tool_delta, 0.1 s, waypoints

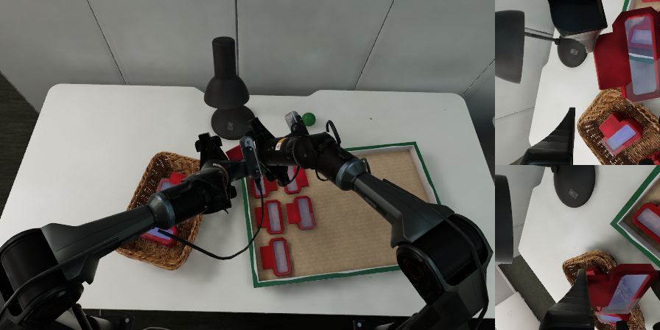R 23 693 389, -48 78 39, 46 61 -65, 70. L -59 678 354, -1 78 63, 27 61 -74, 89. Camera 889, 1 89 46, 100 -1 0

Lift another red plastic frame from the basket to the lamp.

R576589495455496444489 L395508562447482529501
